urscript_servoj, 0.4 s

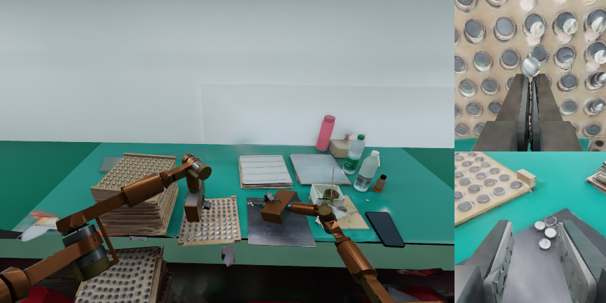R joints 144 -90 -73 -41 63 50 -80, 832 -132 50, 56 72 -42, 79 -61 1, 21. L joints 10 96 -43 -37 -47 85 45, 749 115 57, 5 -4 -100, -100 4 -6, 0. Base. Camera 158 0 742, 84 0 -54, 1 -100 0
servoj([2.5140, -1.5664, -1.2820, -0.7148, 1.1034, 0.8776, -1.3969]) # right
rq_move(192) # right
servoj([0.1798, 1.6825, -0.7478, -0.6491, -0.8189, 1.4831, 0.7898]) # left
rq_move(255) # left
set_base([0.000, 0.000, 0.0000])

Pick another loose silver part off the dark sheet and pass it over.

servoj([2.5149, -1.5721, -1.2746, -0.6913, 1.1062, 0.8427, -1.4093]) # right
rq_move(196) # right
servoj([0.1842, 1.6880, -0.7342, -0.6394, -0.8055, 1.4765, 0.7881]) # left
set_base([0.000, 0.000, 0.0001])
